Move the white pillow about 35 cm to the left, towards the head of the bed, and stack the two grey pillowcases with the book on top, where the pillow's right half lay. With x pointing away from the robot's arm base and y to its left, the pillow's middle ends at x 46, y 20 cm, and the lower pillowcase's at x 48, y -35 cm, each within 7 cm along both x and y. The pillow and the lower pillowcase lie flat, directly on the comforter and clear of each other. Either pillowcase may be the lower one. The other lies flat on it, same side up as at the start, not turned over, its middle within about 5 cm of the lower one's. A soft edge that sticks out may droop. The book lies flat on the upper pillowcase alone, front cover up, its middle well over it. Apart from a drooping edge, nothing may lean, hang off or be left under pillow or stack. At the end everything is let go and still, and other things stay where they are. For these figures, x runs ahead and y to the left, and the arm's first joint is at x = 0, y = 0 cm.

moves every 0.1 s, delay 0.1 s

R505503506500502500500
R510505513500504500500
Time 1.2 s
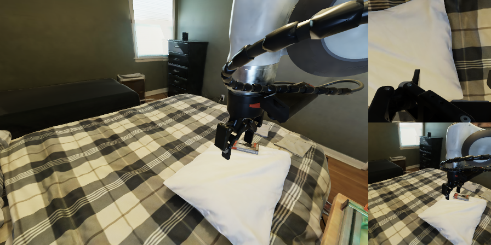C531 R539565324512599500420510441088e633462272

R525512532501510500500
R538519549501515500500
R550526567502521500500
R557530576503524499500
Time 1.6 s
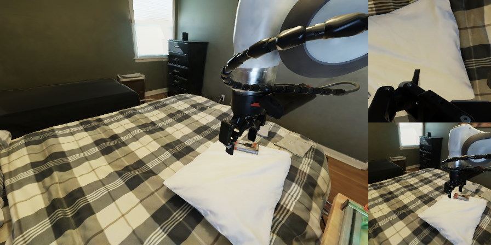C531 R548569334513599497414510450088e633462274

R559532579503525499495
R559533579503525499495
R557534578503525499494
R557534578503526499500
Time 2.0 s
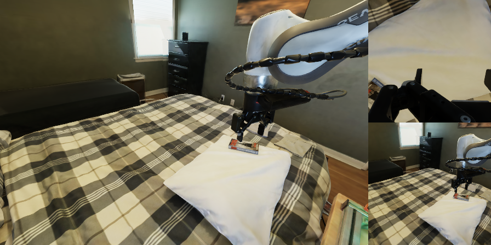C531 R567578358513599495404511474083e631462281

R556534579503526499500
R555533580503526499500
R554532583503525498500
R554532584503525498500
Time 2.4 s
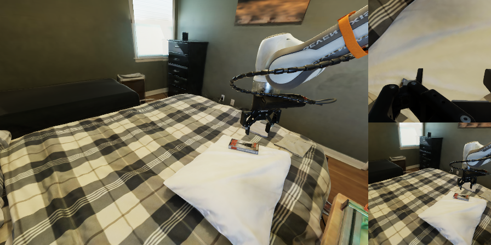C531 R585587380512599494401512499081e629463293

R554533586503526498495
R554533587503526498495
R555534588503526498494
R555534589503525498500
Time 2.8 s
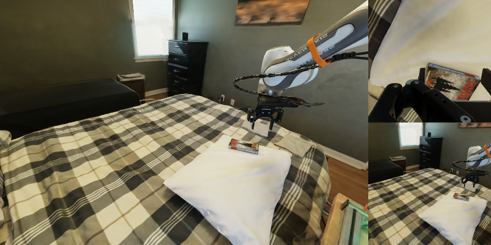C531 R601595399511599493403513522076e627468308

R554535588502526498500
R552536587502526498500
R547539581502526499500
R543541575501526499500
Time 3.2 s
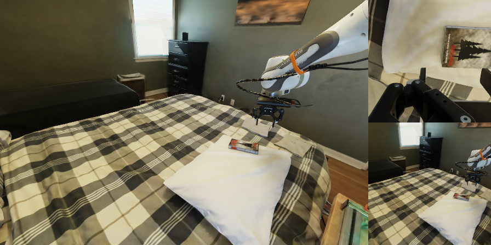C531 R621606425512599493414514548074e626479328

R538546567500520500500
R534550561500514500500
R527557551499509500500
R521562543499505500500
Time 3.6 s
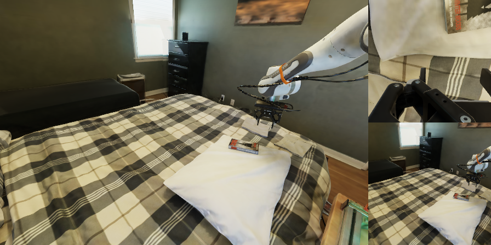C531 R633620442511599492422514562074e627494343

R515562535499503500500
R511559531
R507545526
R505533522
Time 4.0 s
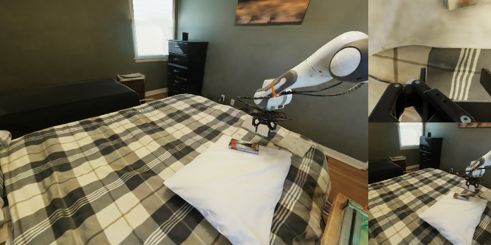C531 R638638448513599489424516563074e628509352

R502517518
R500506514502500503500
R498499511502500503500
R498497508501500503500
